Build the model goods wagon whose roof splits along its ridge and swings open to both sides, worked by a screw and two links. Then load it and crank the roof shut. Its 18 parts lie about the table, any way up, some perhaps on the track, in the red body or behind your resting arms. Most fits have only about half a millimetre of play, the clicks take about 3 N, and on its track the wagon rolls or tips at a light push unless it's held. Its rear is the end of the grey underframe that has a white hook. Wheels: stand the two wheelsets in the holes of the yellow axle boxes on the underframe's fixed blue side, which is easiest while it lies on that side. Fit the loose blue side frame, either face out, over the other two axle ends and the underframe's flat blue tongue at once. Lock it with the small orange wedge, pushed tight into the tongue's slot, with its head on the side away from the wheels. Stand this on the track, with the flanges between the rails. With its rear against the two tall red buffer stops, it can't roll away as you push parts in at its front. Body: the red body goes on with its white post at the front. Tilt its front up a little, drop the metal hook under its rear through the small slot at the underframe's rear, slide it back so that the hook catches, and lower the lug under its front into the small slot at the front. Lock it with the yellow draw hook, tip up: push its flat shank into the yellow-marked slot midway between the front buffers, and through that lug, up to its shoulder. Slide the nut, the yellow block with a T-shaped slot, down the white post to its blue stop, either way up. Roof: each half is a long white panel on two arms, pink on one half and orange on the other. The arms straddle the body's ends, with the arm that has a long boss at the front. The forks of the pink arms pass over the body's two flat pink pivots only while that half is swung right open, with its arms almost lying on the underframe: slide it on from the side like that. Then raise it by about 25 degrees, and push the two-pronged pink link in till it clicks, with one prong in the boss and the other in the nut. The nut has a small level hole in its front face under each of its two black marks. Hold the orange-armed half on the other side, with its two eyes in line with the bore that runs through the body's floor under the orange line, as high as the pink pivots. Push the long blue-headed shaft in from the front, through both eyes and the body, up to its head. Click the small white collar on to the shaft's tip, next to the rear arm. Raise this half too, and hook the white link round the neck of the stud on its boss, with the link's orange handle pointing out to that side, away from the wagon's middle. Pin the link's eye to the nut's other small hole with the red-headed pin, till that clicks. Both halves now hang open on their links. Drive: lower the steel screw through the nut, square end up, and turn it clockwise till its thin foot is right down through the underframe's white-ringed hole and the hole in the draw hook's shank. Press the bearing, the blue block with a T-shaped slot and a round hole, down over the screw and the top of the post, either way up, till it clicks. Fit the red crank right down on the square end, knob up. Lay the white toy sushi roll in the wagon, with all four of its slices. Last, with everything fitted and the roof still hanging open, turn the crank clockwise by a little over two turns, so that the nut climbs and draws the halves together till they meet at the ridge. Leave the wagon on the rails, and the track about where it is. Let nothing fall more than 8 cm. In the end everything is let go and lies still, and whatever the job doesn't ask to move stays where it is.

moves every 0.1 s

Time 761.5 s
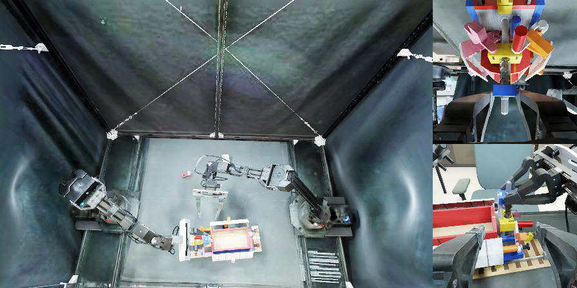C564 R495760297497516401400498503062 L497764268586551507509498400027

L497512501
L498512502
L498508500
L498505499500500501490
L498506500
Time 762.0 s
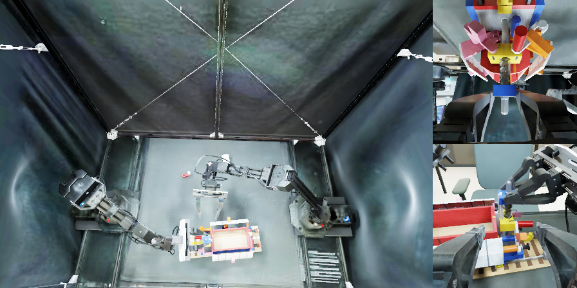C564 R495760297497516401400498503062 L496764268586551507510498400027

L498507500
L499506500
L498507500
L499507500
L499507500
L499507500
L498507499
L498507499
L498506500
L498507500
L498507499
L498507500
L498507500
L498507500
L498506500
L499506500
L499506499
L499504500
L499505500
L499504500
L499505500
L499505500
L499504500
L499505500
L499505500
L499505500
L498505499
L499504500
L499505500500500502516
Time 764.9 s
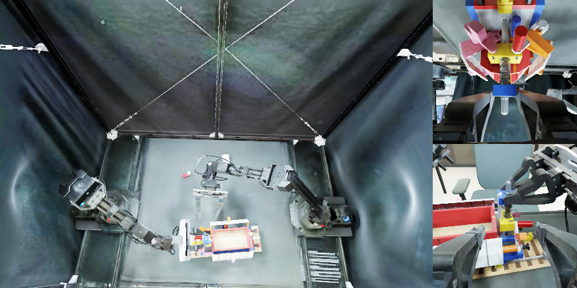C564 R495760297497516401400498503062 L497764268586551507510498400028

L499504500500500502516
L499504500500500501513
L501497500
L501497500
L501495499
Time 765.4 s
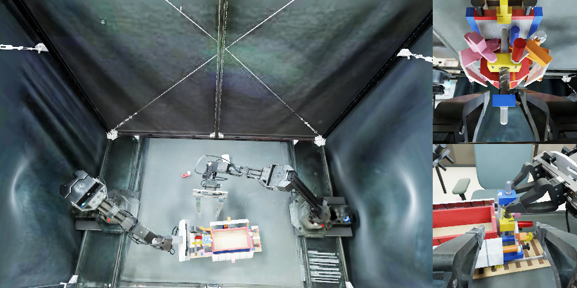C564 R495760297497516401400498503062 L496767268584553508510498401041

L502495499
L493490498
L485484497
L477478496497500499500
L472475496494499499500
